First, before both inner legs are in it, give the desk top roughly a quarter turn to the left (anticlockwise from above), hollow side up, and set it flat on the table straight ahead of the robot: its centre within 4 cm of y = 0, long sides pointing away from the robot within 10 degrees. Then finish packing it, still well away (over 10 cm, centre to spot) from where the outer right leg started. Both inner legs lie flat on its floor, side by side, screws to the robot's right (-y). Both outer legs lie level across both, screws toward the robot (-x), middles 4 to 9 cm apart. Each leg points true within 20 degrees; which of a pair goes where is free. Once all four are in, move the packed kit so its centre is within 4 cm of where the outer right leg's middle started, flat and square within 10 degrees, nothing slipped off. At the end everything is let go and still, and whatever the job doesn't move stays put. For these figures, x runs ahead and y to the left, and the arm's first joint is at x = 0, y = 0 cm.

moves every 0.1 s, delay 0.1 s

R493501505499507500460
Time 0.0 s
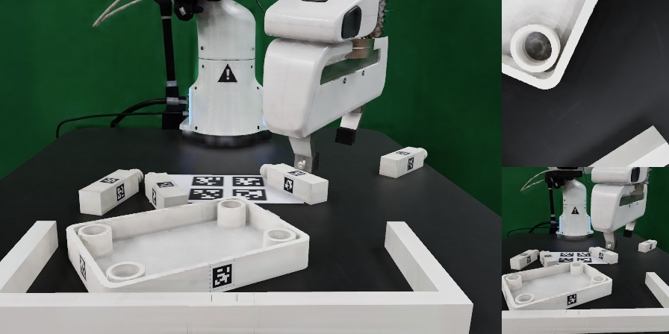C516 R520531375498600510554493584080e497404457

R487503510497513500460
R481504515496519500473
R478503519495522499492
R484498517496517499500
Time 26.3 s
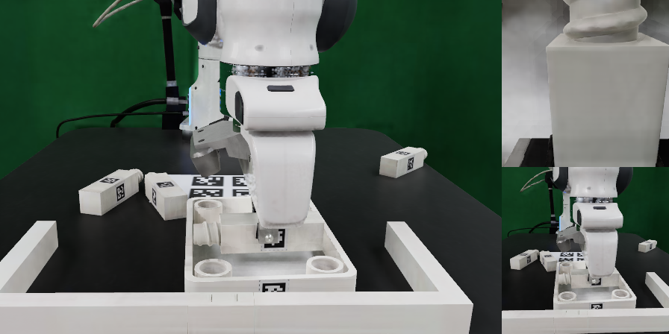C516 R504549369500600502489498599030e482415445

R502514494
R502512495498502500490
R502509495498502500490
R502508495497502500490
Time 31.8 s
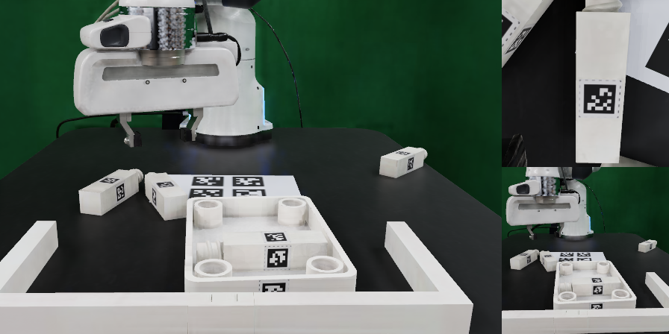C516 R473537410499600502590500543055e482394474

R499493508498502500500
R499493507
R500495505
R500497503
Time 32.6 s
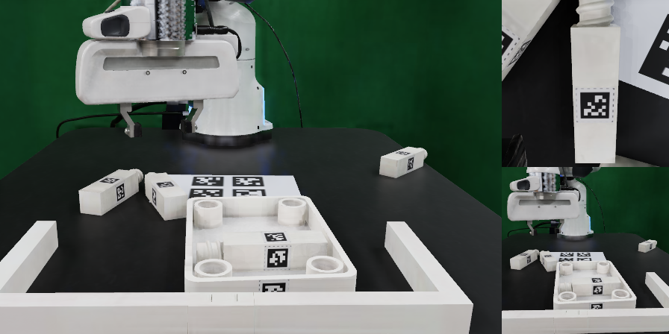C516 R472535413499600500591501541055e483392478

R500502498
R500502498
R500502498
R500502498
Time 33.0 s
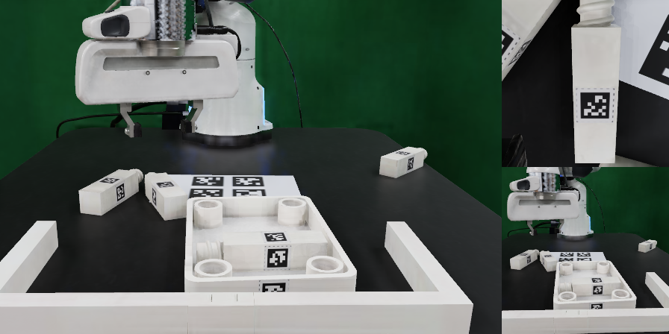C516 R472535413499600500591501541055e483392477

R501502498
R500515498
R500528498
R500527499
R500533499
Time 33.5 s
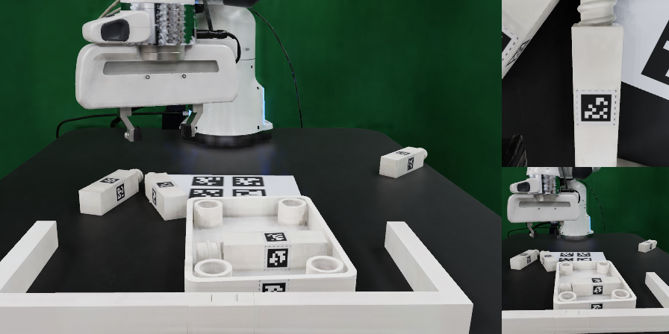C516 R472537413499600500591501541055e483393475

R500532497
R500530496
R500523496
R501520496
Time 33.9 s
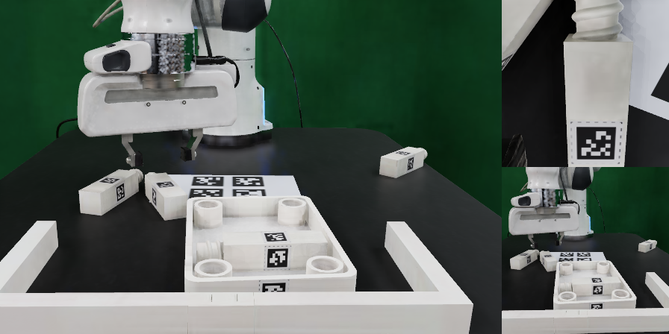C516 R472545414500600500591500542055e481398467

R501517496
R501515496
R501514496
R501514497
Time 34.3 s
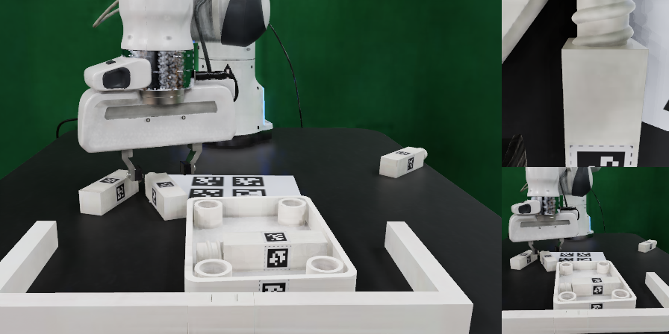C516 R472549414500600500591500542055e480400462

R502514497
R502514497
R502512497
R502509497
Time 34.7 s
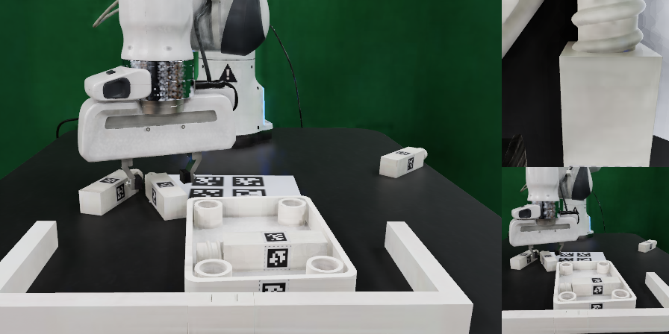C516 R472552414500600500591500542055e479402459

R502506497
R502504497
R502503497
R502503498
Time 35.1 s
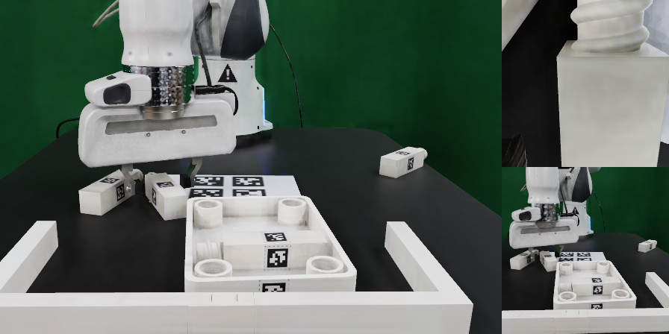C516 R472554413500600501591500542055e479404458

R501503499
R501502500
hold
hold
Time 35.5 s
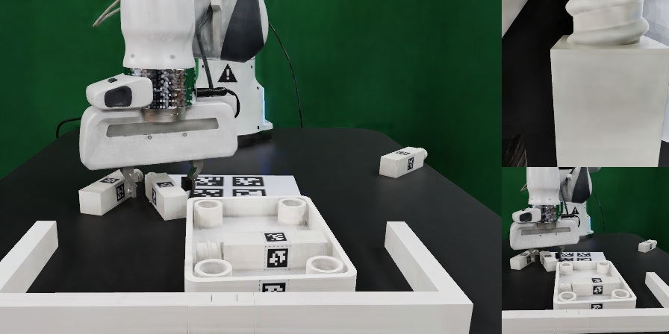C516 R472555413499600501591500541055e479404457

hold
hold
R500499500499500500460
R500499500499500500460
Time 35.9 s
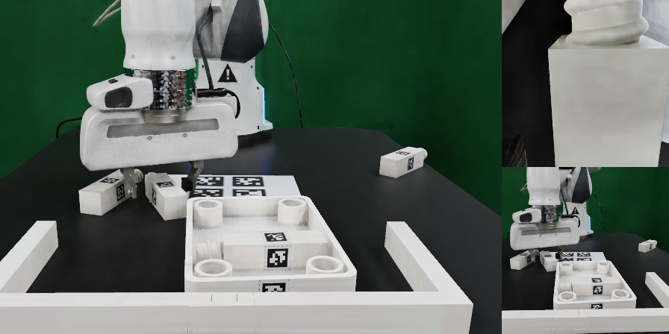C516 R472555413499600501591500541048e479405457

R500499500500500500475
R500499501500500500487
R500500501500500500487
R500500501500500500487
R500480501
R500460501
R501456500
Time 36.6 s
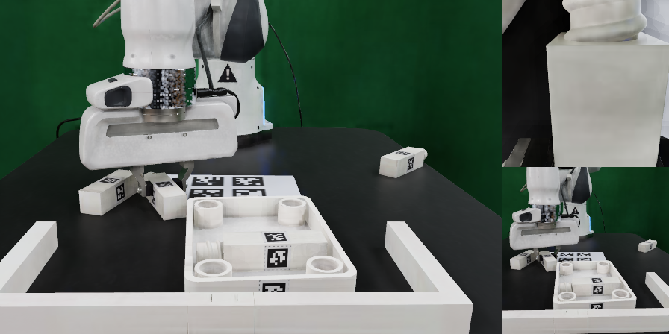C516 R472554412499600500591501541030e479404458

R503455502
R505464504501498499490
R507474505501495499490
R511483501502489499490
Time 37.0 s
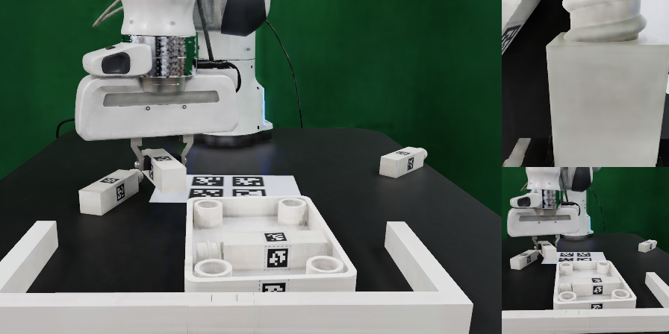C516 R473544410498600499591502542030e481398466

R513488497502484499490
R517492491502479499490
R519493484501476499490
R520494479501474500490
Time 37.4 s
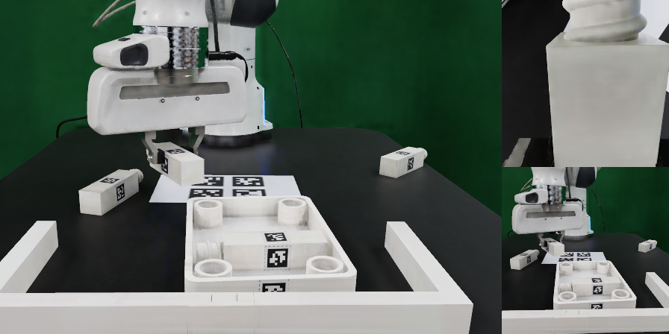C516 R477542408499600499583501555030e482397468

R520496477502473500490
R520498476502472500490
R521501476502472500490
R522503475502472499490
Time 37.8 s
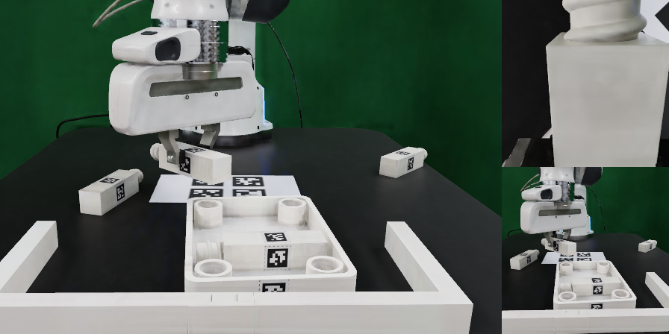C516 R483541402499600498566502575030e483397467

R523504475503472499490
R523504474503472500490
R522503474503472500490
R522503474502473500490
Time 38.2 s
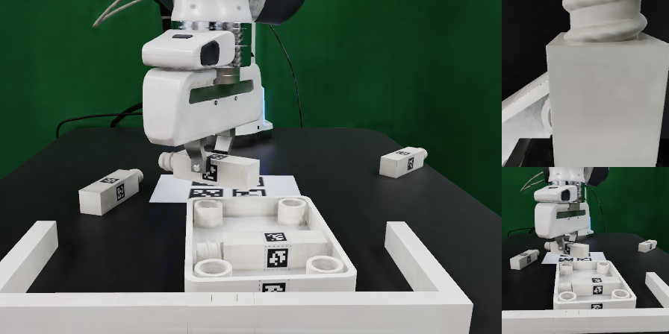C516 R490541396499600498543502590030e483399463

R523502474502473500490
R517502481502480500490
R516502482503481500490
R514501483503482500490
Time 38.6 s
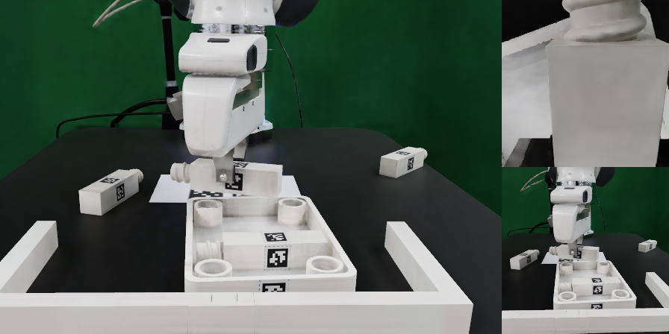C516 R496542390499600498521502598030e483402460

R514500483502482500490
R511500487502487499490
R509500489502489499490
R508500490502490500490
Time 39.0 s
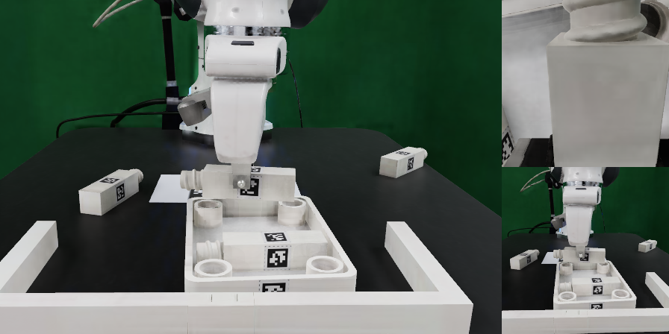C516 R500542386499600498507502600030e483403457

R508500490502490500490
R508500490502489500490
R509500490502489500490
R509500489503489500490
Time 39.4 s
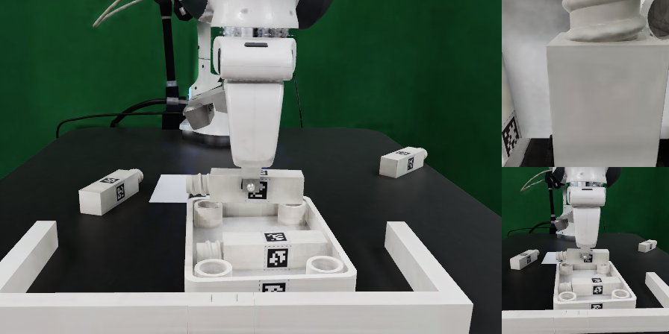C516 R501542384499600498498502600030e483404456

R507499491503492500490
R505499493502494500490
R503499495502496499490
R502499497502497499490
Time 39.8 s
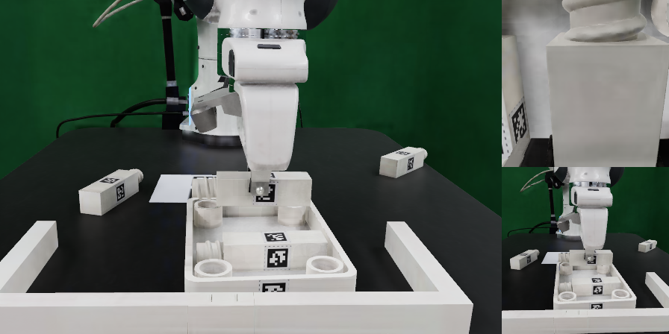C516 R503542382499600498492502600030e483405455

R502499497502498499490
R502499497
R501499497
R500499498
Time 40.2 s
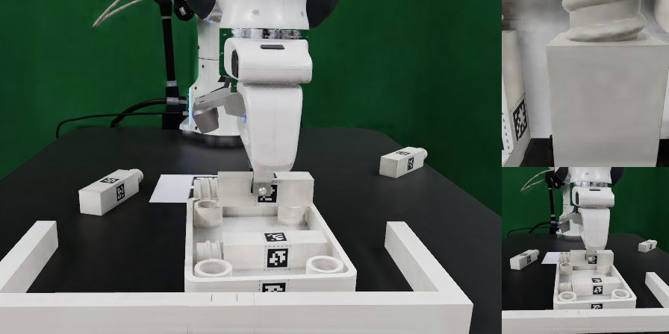C516 R503542382499600499491501600030e483405455

hold
hold
hold
hold
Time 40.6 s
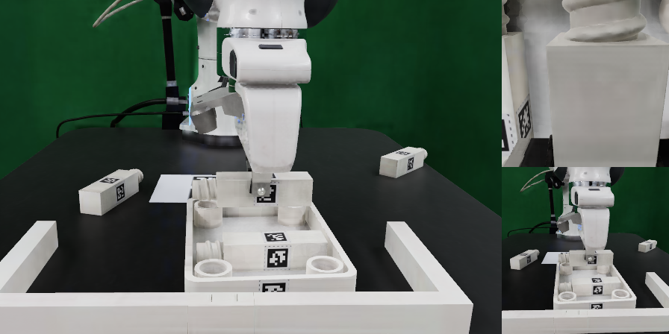C516 R503542382500600500490500599030e482406455

hold
hold
hold
hold
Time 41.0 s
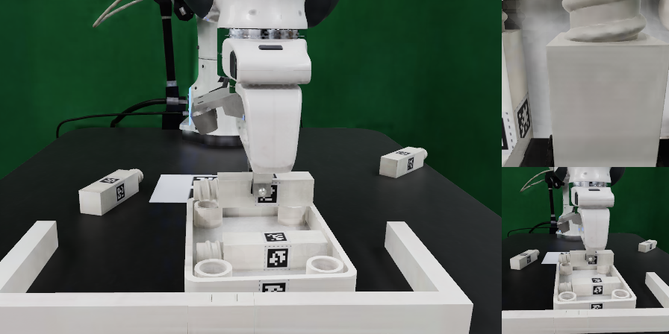C516 R503542382500600500490500600030e482406454

R501508501
R501516501
R501521500
R501520499
R500519496
R499516495497500501490
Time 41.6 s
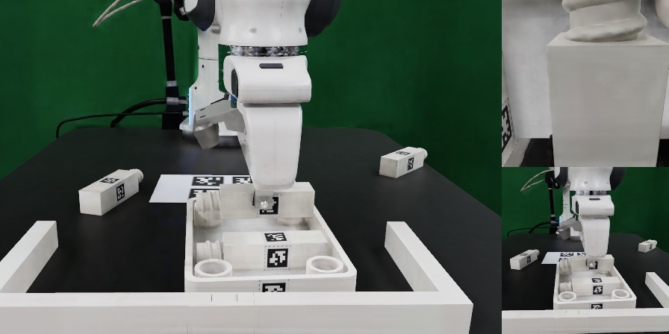C516 R504546383501600502490498600030e482408452

R499514495497500502490
R498511495497500502490
R499510495497500502490
R499510495497500502490
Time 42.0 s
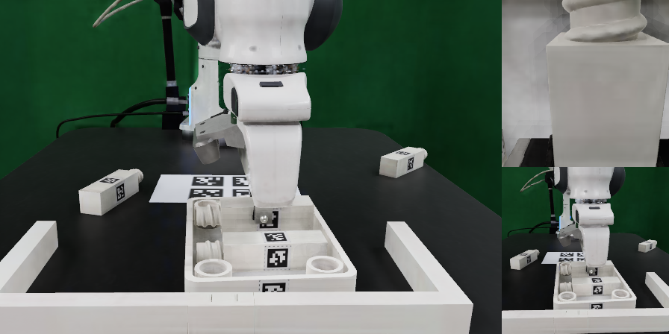C516 R504550383501600503490497599030e482410450

R499511496497500502490
R499509496496500501490
R499507496496501501490
R499505496497501501490
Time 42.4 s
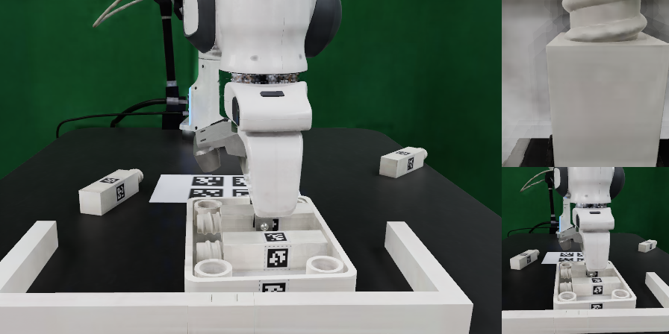C516 R504552383501600503489498599030e482412448

R498503497497501502490
R498502496497500502490
R498502497497500502490
R499502498
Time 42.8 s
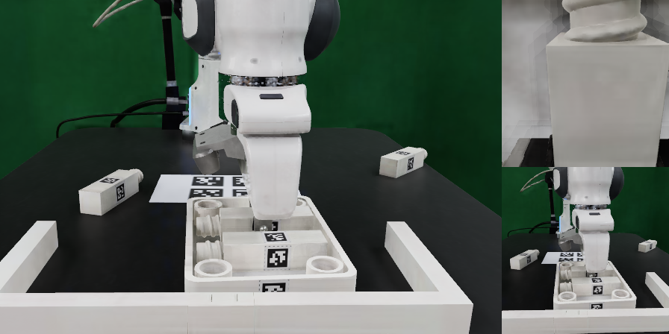C516 R504553382501600502490498599030e482412448

R500502499
hold
hold
hold
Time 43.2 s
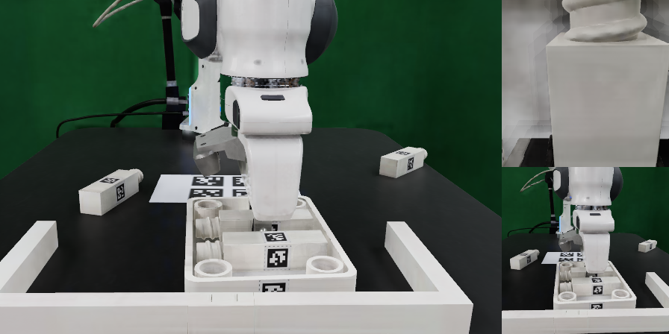C516 R504553382500600500490500599030e483412447

hold
hold
R500499500500500500514
R500499500500500500510
R500499500500500500506
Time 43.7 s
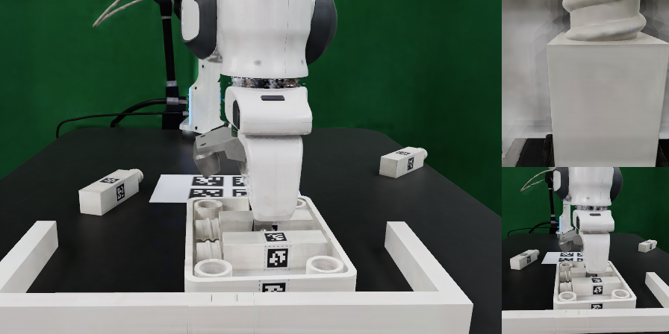C516 R504553382500600500490500599036e483412447

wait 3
R500482503
R500464507
R501460510500501500500
R501461516
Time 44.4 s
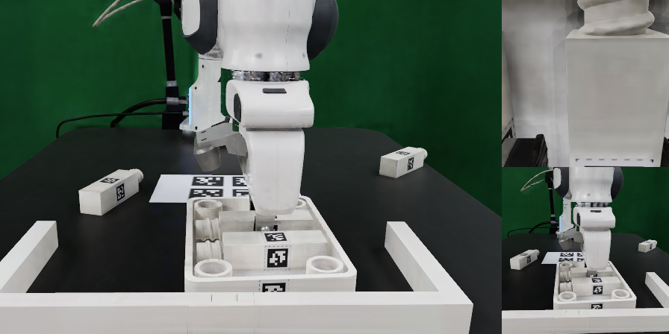C516 R504551380500600498490502599039e483411449

R504470524502507500517
R507478528503512500517
R513486535503519499508
R519489539503524499500
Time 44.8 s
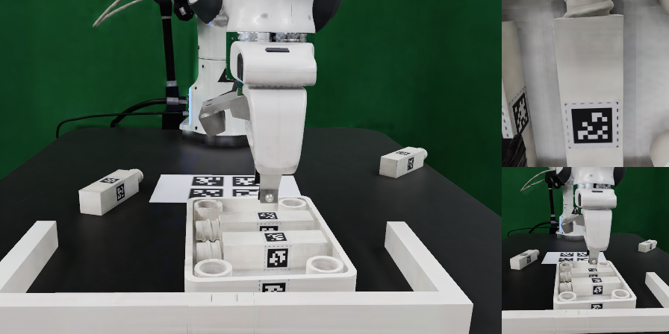C516 R505543382499600497494503600055e484406454

R524491541503526499500
R525490541501527500500
R524490541500528500500
R521489541500529500500
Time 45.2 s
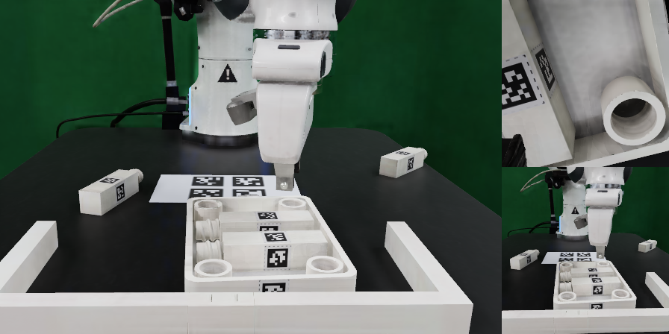C516 R513543392500600500522500597055e488403458

R520489540500529500500
R519489540500528500500
R519489539500528500500
R519490539500528500500
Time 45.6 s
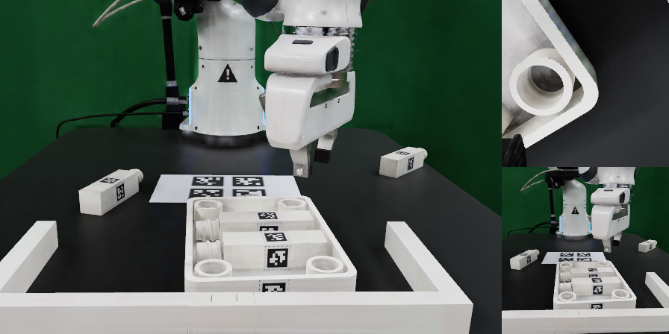C516 R521542401499600500549500587055e494400462

R518490539500529500500
R518490538499529500500
R518490538499529500500
R518490538499528500500
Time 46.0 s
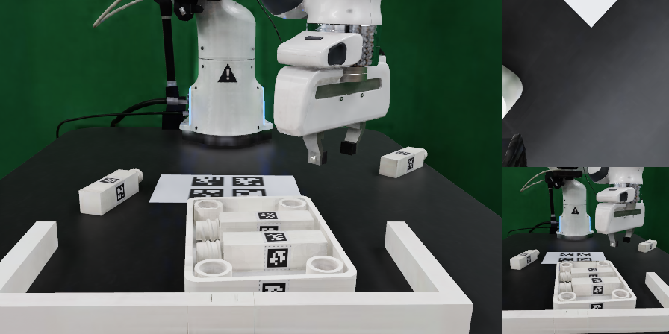C516 R529541410499600501572500569055e499398467

R518490538500528499500
R518490538500528499500
R517490537499529500500
R517490537499529500500
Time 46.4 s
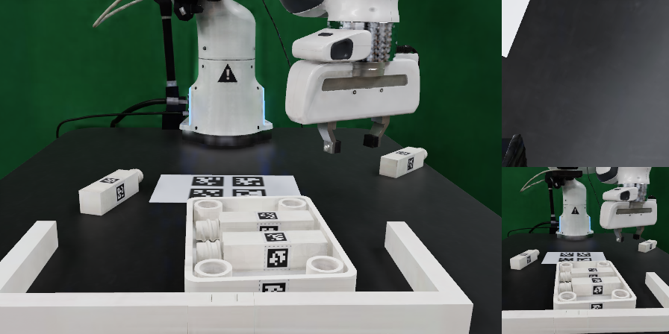C516 R536540419499600501589500546055e503396471

R517490537499529500500
R517490537499528500500
R517490536499528499500
R516490536499528499500
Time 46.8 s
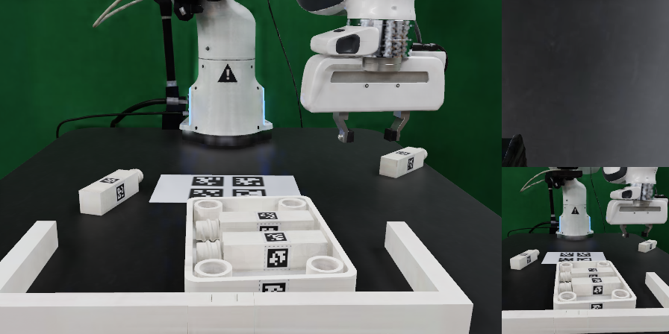C516 R544539429499600501598501519055e506394476

R516491536500529499500
R516491536500529500500
R516491535500529500500
R516491535499528500500
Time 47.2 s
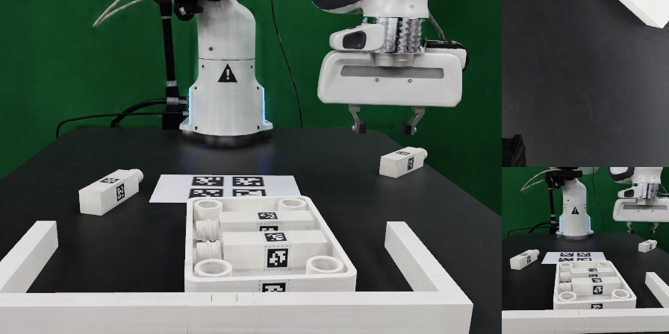C516 R551539438499600501600501490055e509393480

R516491535500528499500
R516491535500528499500
R508491525500520499500
R508492524500518500500
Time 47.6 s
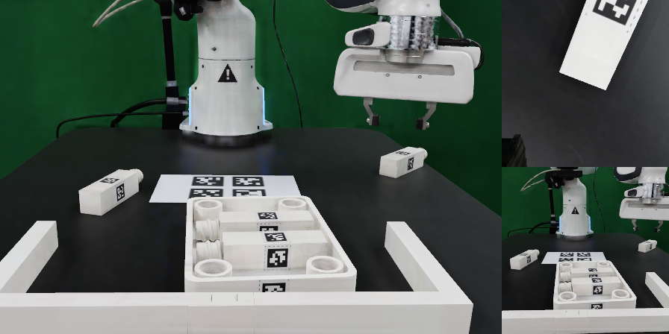C516 R558538447499600501593501463055e511393484

R506492523500518500500
R507492523500518500500
R503493519500513500500
R502493517500511500500
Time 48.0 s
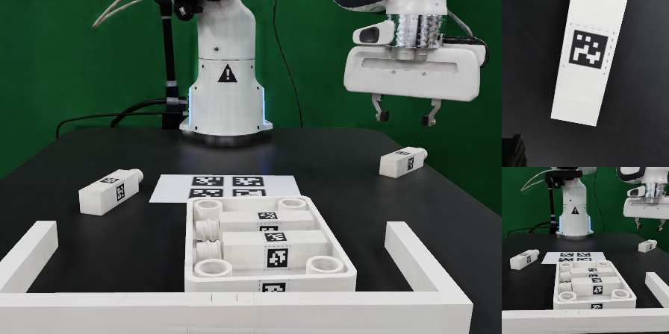C516 R562537452500600501585501448055e512393486

R500493515500510500500
R500493515500509500500
R500493515500508500500
R501493515500508500500
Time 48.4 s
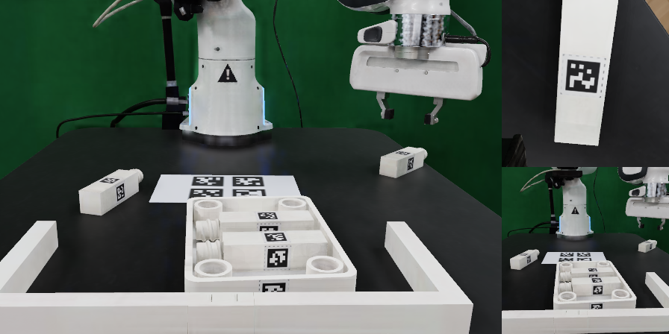C516 R564537455500600500580501441055e513393487

R500493514500508500500
R500493514500508500500
R499493511500506500500
R497493509500503500500
